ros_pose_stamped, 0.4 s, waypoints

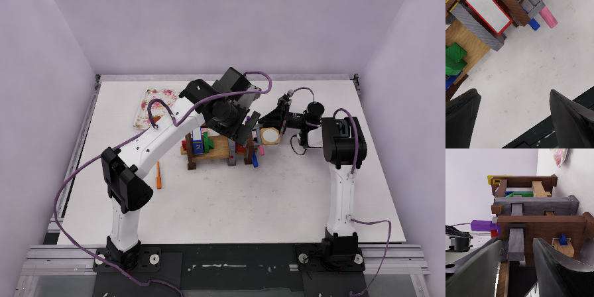R 445 -119 99, 17 98 0, -1 0 -100, 34. L 301 -13 235, 34 -36 -87, -60 -80 10, 78. Camera -189 24 952, 53 -1 -85, 0 -100 0
right_pose: {position: {x: 0.4450, y: -0.1192, z: 0.0990}, orientation: {x: -0.703, y: 0.066, z: -0.057, w: 0.706}}
right_gripper: {position: 0.0343}
left_pose: {position: {x: 0.3005, y: -0.0129, z: 0.2350}, orientation: {x: 0.920, y: -0.293, z: 0.226, w: 0.126}}
left_gripper: {position: 0.0782}

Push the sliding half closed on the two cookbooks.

right_pose: {position: {x: 0.4451, y: -0.1172, z: 0.0991}, orientation: {x: -0.704, y: 0.062, z: -0.052, w: 0.706}}
right_gripper: {position: 0.0338}
left_pose: {position: {x: 0.2562, y: -0.0319, z: 0.2109}, orientation: {x: 0.939, y: -0.194, z: 0.278, w: 0.054}}
left_gripper: {position: 0.0785}
